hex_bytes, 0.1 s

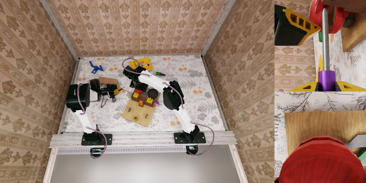R -8 872 521, 7 97 22, 93 2 -37, 68. L -156 874 513, 95 16 28, -9 97 -23, 14. Camera 958, -2 87 49, 100 3 0

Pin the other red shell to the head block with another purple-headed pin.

800800800800800800B588007FC805800800800FFF
